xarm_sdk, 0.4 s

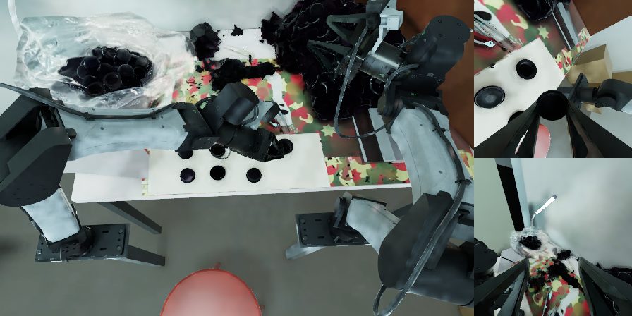R 310 -238 320, 61 79 0, 79 -61 0, 73. L 172 -154 103, -5 -75 -66, -53 -54 65, 39. Camera -103 -55 719, 39 -2 -92, -5 -100 0
right.set_servo_cartesian([309.9, -237.6, 320.2, -70.7, -89.9, -56.9])
right.set_gripper_position(633)
left.set_servo_cartesian([172.3, -153.9, 103.3, 135.2, -22.0, -24.2])
left.set_gripper_position(341)

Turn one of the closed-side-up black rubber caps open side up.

right.set_servo_cartesian([309.6, -244.7, 330.5, -113.7, -89.2, -14.2])
right.set_gripper_position(644)
left.set_servo_cartesian([152.8, -183.0, 63.5, 154.3, -21.2, -37.9])
left.set_gripper_position(306)
